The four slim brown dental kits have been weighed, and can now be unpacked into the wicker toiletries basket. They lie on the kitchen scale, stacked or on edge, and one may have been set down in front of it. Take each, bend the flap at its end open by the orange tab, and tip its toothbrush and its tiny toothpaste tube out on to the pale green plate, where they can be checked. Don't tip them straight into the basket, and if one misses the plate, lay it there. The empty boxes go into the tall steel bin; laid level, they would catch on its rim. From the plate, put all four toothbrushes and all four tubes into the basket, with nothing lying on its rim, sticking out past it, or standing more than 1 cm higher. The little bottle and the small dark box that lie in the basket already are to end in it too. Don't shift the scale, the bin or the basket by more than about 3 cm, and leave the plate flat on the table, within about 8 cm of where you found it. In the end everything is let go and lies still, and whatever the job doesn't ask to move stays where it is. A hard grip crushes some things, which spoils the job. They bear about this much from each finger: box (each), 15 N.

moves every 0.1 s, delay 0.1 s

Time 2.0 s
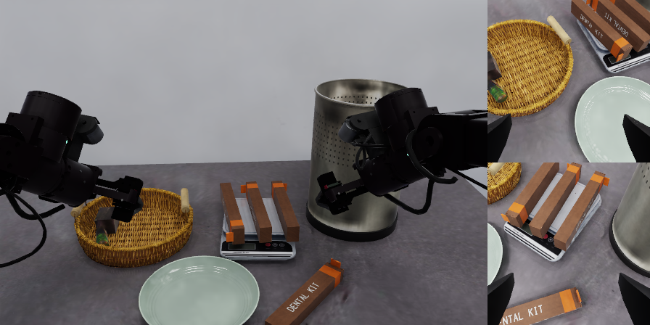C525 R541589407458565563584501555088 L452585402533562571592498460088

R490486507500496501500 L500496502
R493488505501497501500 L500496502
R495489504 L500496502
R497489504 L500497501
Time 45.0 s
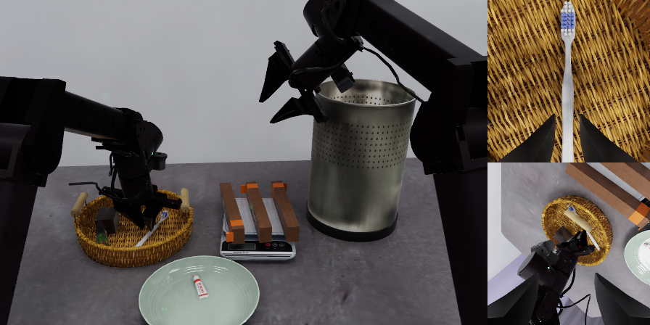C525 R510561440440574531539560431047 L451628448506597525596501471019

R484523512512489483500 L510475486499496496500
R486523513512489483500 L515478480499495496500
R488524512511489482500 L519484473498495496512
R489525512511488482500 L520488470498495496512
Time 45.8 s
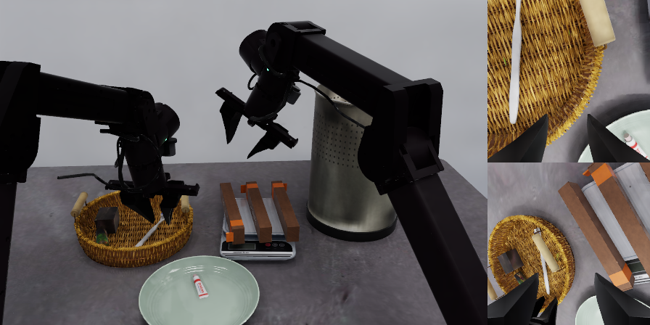C525 R497583445463587534580548464047 L463615431510596524598495480031

R494524516511487483500 L521499471500493496500
R495524515511487483500 L520500471500493496500
R495523515511487484500 L520502472500493497500
R496522515510487485500 L519504474500493497500
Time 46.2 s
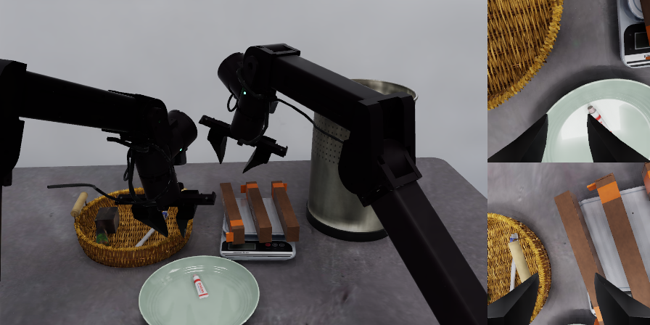C525 R494594448475589538593533484047 L471614419513596524599490487031

R498515512507492489500 L512504484500495498500
R499514510506492490500 L509506488501496498500
R499513510507492490500 L508508489501496498500
R498513511507492491500 L509509488501496498500
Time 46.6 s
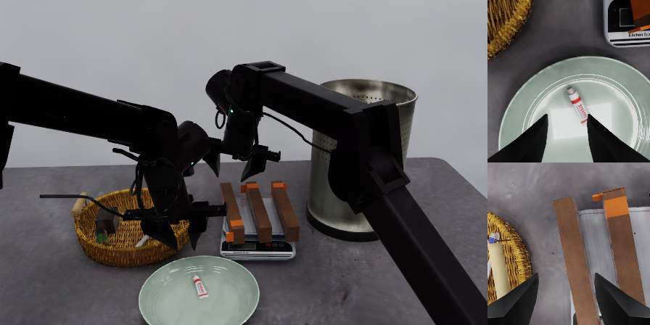C525 R493602451482589542598521498047 L476617412513596524599488492031

R499509508505495494500 L506505494501497499500
R500508508505495494500 L503505498501497499500
R500507508505495494500 L502507499
R500506507505496494500 L502508498
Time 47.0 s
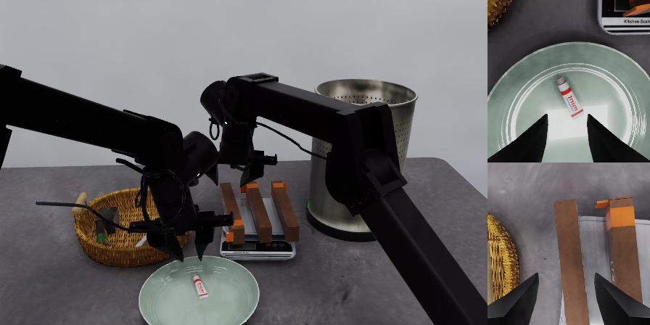C525 R493607452486589544599512507047 L478619409514596525599487495031

R500507506504496495500 L502507498501498499500
R500506506504497496500 L501506499
R500506507504497496500 L501506500
R499505507504497496500 L501505502
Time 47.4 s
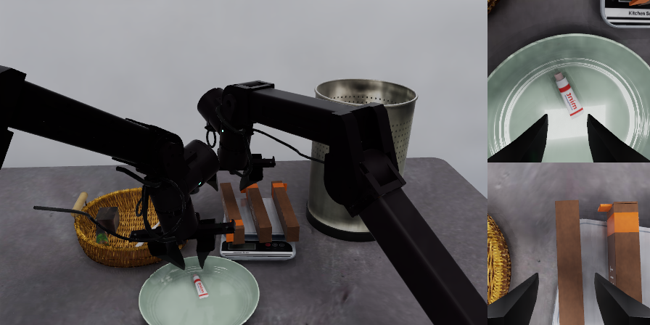C525 R493610453488588546599506513047 L479622407515596525599486497031

R499504506504497496500 L500505501
R500503504503498497500 L499503501
R500501504 L499502501
R501499504 L500501501
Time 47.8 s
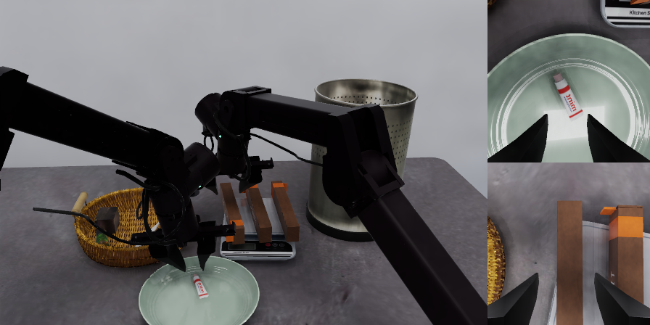C525 R493612453490588547598502517047 L479623407515596525599485497031

R501497504
R501496504 L499501501
R500495505
R500496504
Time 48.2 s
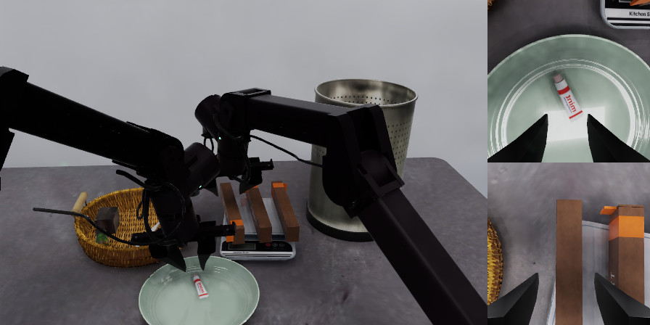C525 R493612453490587547598502517047 L479623407515596526599486497031

R500497503
hold
hold
hold
R500504503 L500502501499497499489
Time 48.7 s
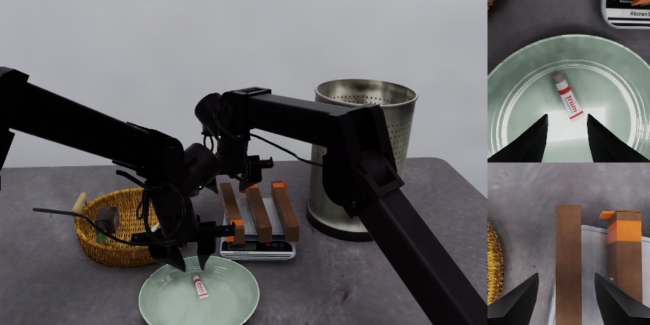C525 R493612454490587549599502517047 L479623408515596526599486497031

R499509506 L500503502499495498489
R500517507 L500505503497490496494
R500524505 L501507505496486493500
R500524503 L502510505495483491500
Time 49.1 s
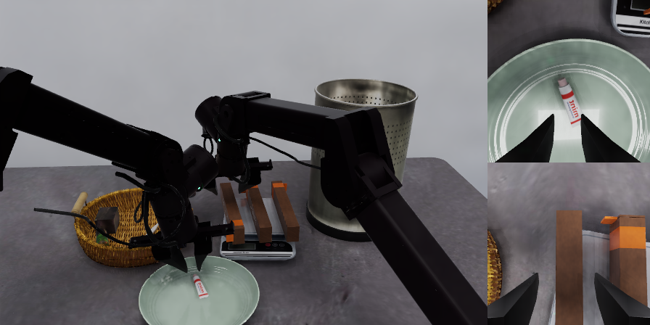C525 R493614456490586550599502517047 L478624409515596526598483506021

R499522503 L502511504495482491500
R499517502 L503511503495483491500
R500513501 L504511502495483491500
R501510500499499500495 L504511501497488494500
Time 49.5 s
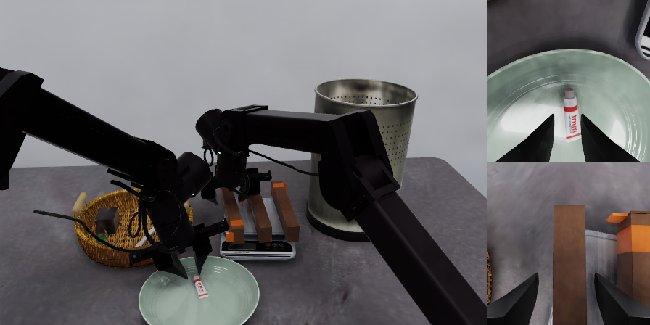C525 R492620457490586550599502517047 L477629410518595524592475529021

R500507499499499500495 L504511501498493496500
R500505499499499500490 L504510501499498498500
R499504499499500500490 L504508501
R500504498499500500490 L503506500
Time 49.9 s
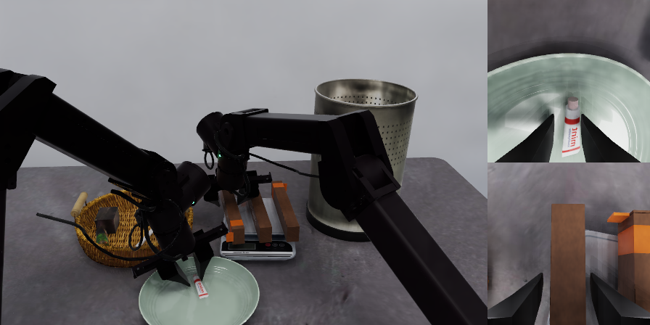C525 R493622458490586550598501517037 L478633411520595524589472537021

R500504498498500500490 L502506500
R500503498499500500490 L501507499499500499479
R500502499499500500490 L500508498499500500478
R500501499499500500490 L501506497498500500491
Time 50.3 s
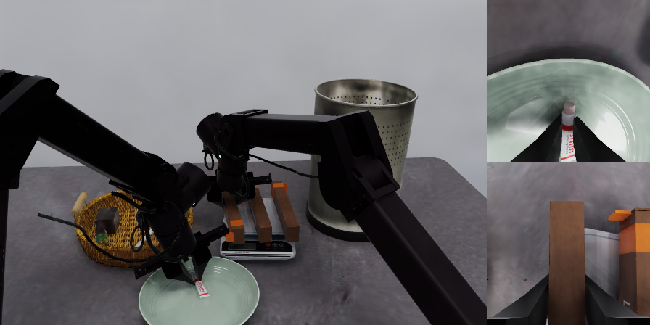C525 R493622457490586549598501517024 L478634412521594525588471537009

R500501499499500500490 L501506497499501500492
R500501499500500500495 L501506497499501500492
R500500500500500500495 L501506497
R499496500500500500495 L501501497
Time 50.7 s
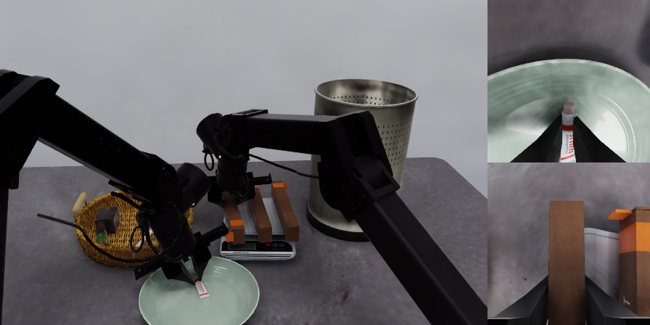C525 R493622457490587549598501517023 L478634412521594525588471537008

R500492500500500500505 L501497497
R500481500 L500487496
R499473500 L500477496
R500474500 L501477498
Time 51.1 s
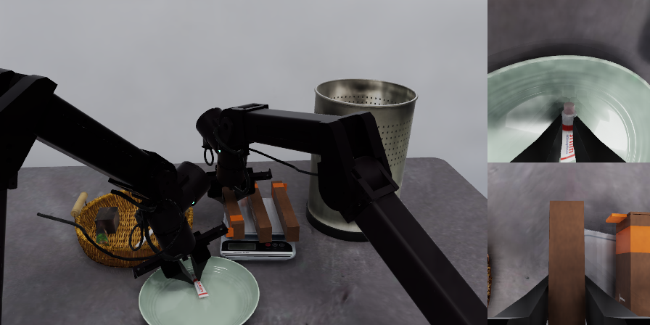C525 R493618458490587549598502518024 L478632411520595524588472537008

R501481498 L502483498
R501492497 L501493497
R501498498 L501496498
L501497499
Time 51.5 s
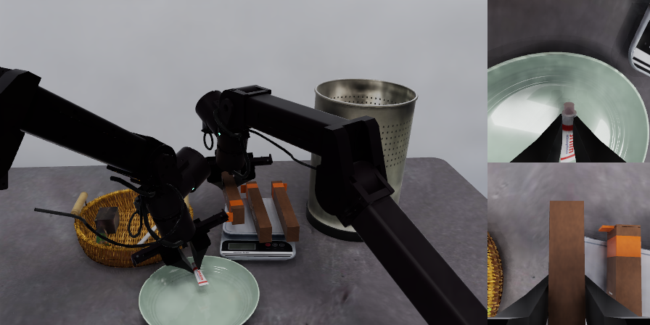C525 R493611458490587549598502518024 L478627411520595524588472537008

L501497499
L501497499
L501497499
L502498499
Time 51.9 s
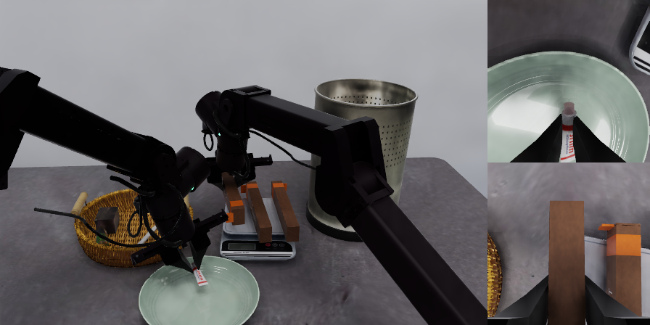C525 R493612457490587549598501518024 L478626411520595524588472537008

hold
hold
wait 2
L499493502
L497487504
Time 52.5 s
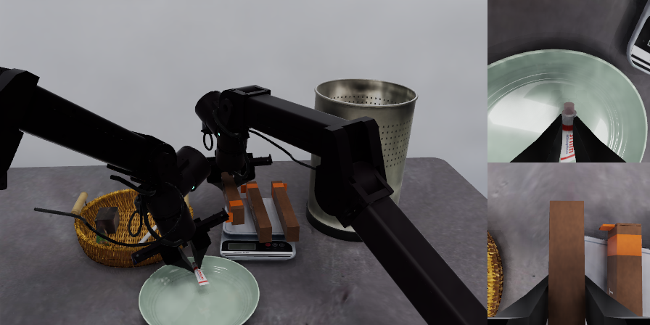C525 R493612457490587549598501518024 L479626411521595524588471537008

L490483515
L483483523
L481487523
L480493523
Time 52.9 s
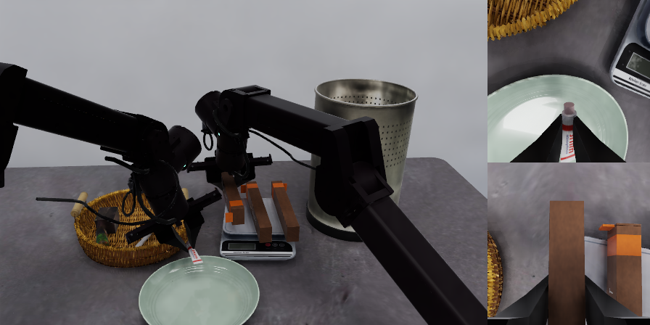C525 R493612457490587549598501518024 L475619418521594525588470538008

L480496526498503500492
L477497529499504500492
L480499525500511499492
L483500521500518497492
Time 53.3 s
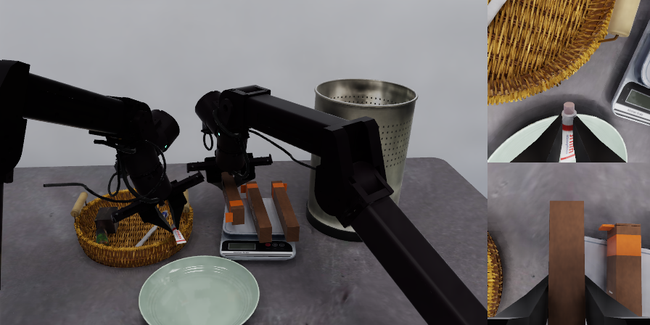C525 R493612457490587549598501518024 L467616428523594524589470535008

L485501520500522497492
L484501520501524497492
L484502519501524498492
L483503519501524499492
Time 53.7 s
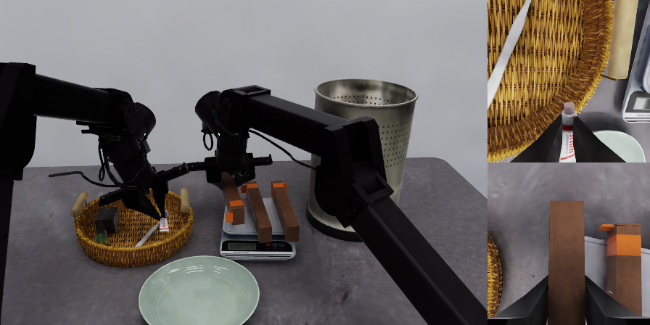C525 R493612457490587549598501518024 L460615437532593518593466512008

R499498500500501501500 L485507513500522501492
R500497500500502502500 L486511507499521501492
R501495498500504503500 L494520495499521503492
R502493497501505503500 L501526487499521504492
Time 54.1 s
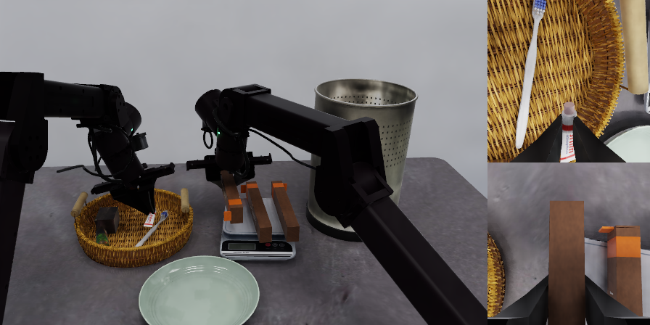C525 R492611458490586550599503516024 L455618442534593511594467488008

R505489495503508506500 L503531488499515503492
R506487494504510507500 L503533493499508502492
R508487493504511509500 L500527499500503501492
R509490491505511509500 L500521501
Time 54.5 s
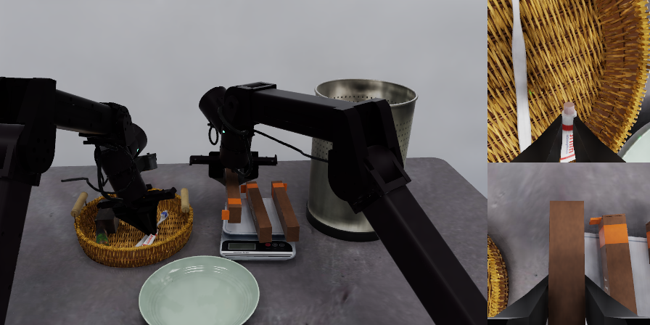C525 R494608455489584553599509506024 L456628438532595503591470473008

R510493488505511509500 L501514501
R509494489505511510500 L501511500
R508495488505511510500 L500508499499501500514
R508496487505511510500 L500506499499501500511
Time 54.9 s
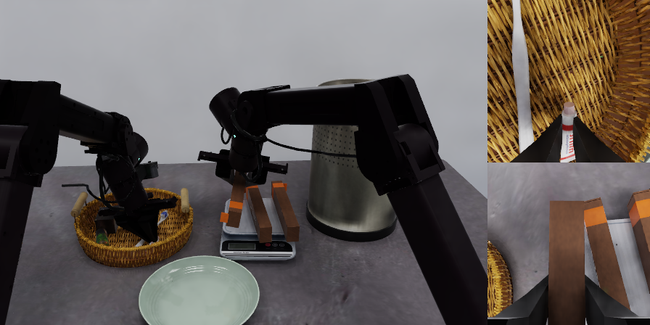C525 R498606450488580558598520493024 L456632439532595504591470472009

R507498485505510510500 L500505499499500500507
R506498484505510511500 L500504499
R504499484506510511500 L500497499
R504500484506509511500 L500490499
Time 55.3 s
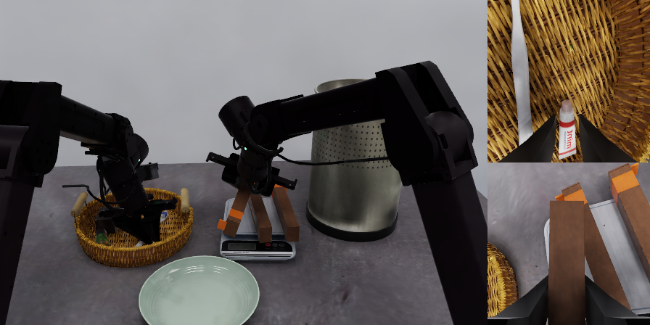C525 R501606444486576564593532482024 L456632439532595504591470472018

R502500485505508511500 L501477496499502498500
R501500487505508510500 L503466494498503497500
R500499490504506508500 L503467494498503496500
R499500490504505507500 L506470486496504496481
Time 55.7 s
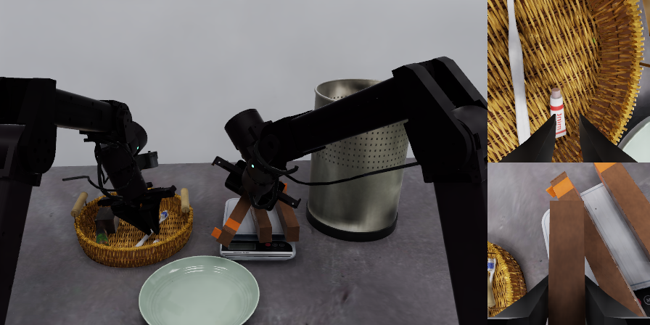C525 R502607438484570569586545475024 L457624438534594502590468471018

R500500489504505508500 L508472477495506495481
R499501488504505508500 L511469474495506494494
R498501489503505508500 L514469472496506494500
R497501489503505508500 L514472471496506494500
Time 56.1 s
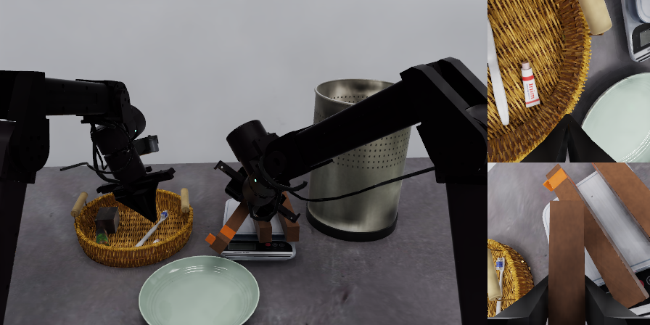C525 R501608434481566573579554472024 L460613431538592496587463467000

R497501488504505508500 L514474469495506494500
R497501489504504508500 L515478467495506495500
R497500490503504509500 L517481466495507495500
R497500491503504508500 L517482468495506495500
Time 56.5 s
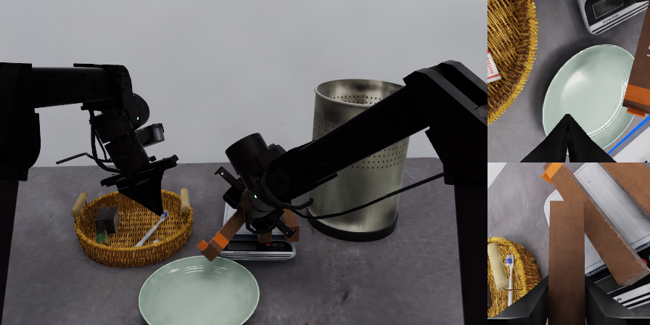C525 R499609429479561576572563469024 L465604421543590489582456462000

R498500493502503505500 L511488478497504496500
R499500494502502504500 L511494481497503496500
R500500495502501503500 L512498482497503496500
R499500495502501503500 L513499483497503496500
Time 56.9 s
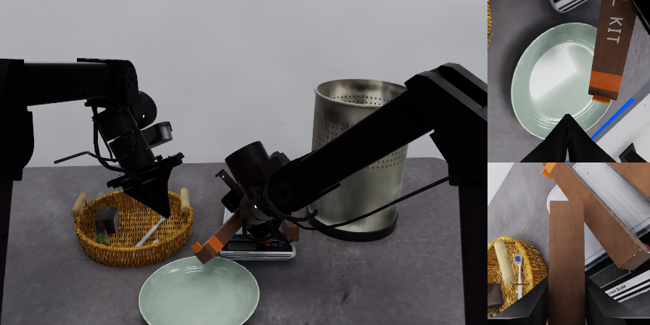C525 R498609427477558578566568469024 L470601413546587483578452460000

R499500495 L512498487498502497500
R500500496501501502500 L509498490499501497500
R501500496 L507498491499501497500
R501500496 L507500493
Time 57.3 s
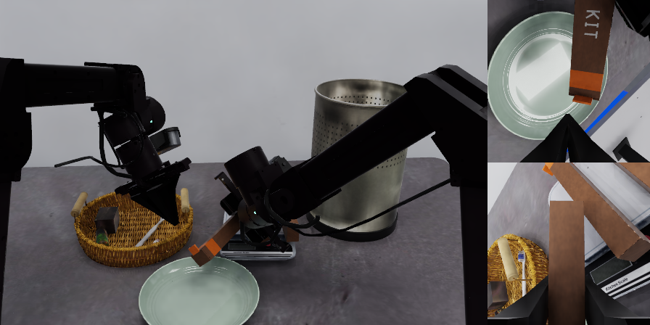C525 R497610426476556579563571469024 L474601408547586480575449458000

R501500496 L507502495499501498500
R501501496 L507503495
R501501495 L506503496498501497500
R501501496 L505502497
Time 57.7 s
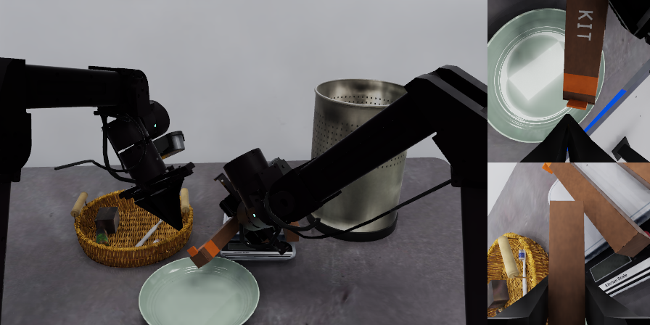C525 R497610424476556579563571469024 L476602406548585479574448457000

R501500498 L503500498
R502500499 L502500498
R502500499 L502499498
R502500499 L502499498
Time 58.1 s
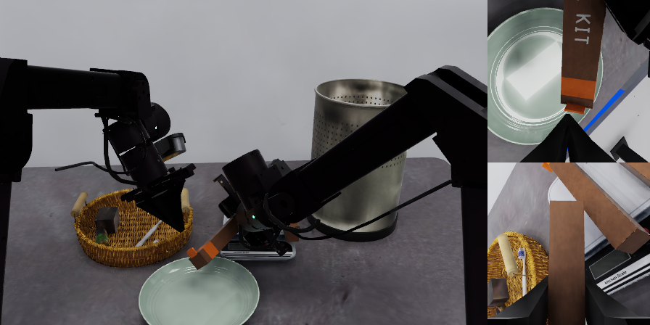C525 R497610424476556579563571469024 L476603406548585479574447457000

R502500499 L502499498
R502500499
hold
hold
